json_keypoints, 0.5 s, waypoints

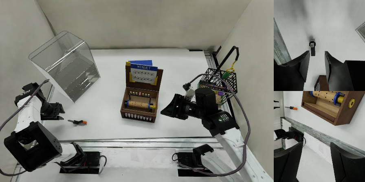R 185 -131 221, 45 68 -58, 14 -69 -71, 56. L 207 425 109, 6 13 -99, 100 5 7, 31. Camera -80 2 882, 50 1 -87, 1 -100 -1
{"right": {"points": [130.4, -213.1, 289.9, 179.6, -105.2, 247.6, 190.0, -157.8, 193.8]}, "left": {"points": [200.0, 409.4, 227.8, 232.2, 426.3, 110.7, 181.7, 423.7, 107.3]}}

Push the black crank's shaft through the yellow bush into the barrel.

{"right": {"points": [130.6, -213.3, 289.8, 179.8, -105.4, 247.6, 190.2, -158.0, 193.7]}, "left": {"points": [196.0, 397.6, 226.4, 222.9, 398.9, 106.6, 171.5, 396.6, 106.1]}}
